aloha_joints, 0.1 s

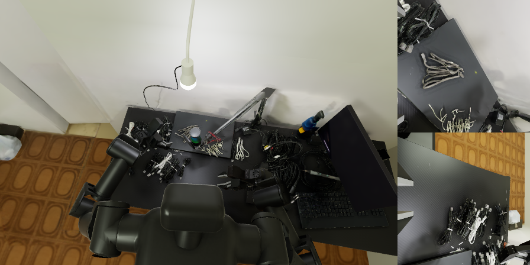R joints 20 -36 6 -142 14 35 78, 248 -116 199, 1 71 -71, 100 0 0, 33. L joints -8 36 -15 -119 15 60 -31, 466 175 159, 51 -49 -70, -71 -71 -1, 107. Camera 4 -14 1261, 41 2 -91, 9 -100 2
[-0.147, 0.633, -0.265, -2.076, 0.258, 1.049, -0.533, 1.00, 0.346, -0.635, 0.098, -2.472, 0.252, 0.604, 1.366, 0.31]

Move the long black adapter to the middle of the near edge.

[-0.142, 0.633, -0.268, -2.077, 0.263, 1.052, -0.535, 1.00, 0.346, -0.635, 0.098, -2.472, 0.252, 0.604, 1.366, 0.31]
